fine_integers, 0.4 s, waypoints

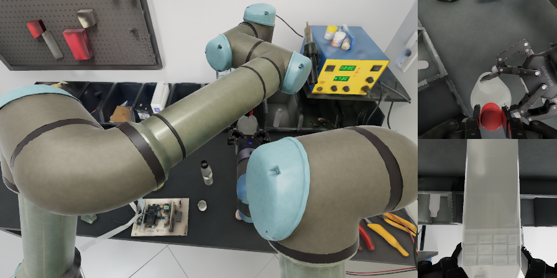R 622 -61 168, 97 0 -24, 0 100 0, 70. L 631 -60 244, 0 0 -100, -89 45 0, 30. Camera 77 -3 761, 63 10 -77, 9 -99 -6
62243,-6148,16762,4,18161,50,6997,63122,-6022,24424,16425,-26736,34,3030

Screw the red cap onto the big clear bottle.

62231,-6218,16580,35,18149,30,3020,63086,-6049,24585,15309,-27374,81,14
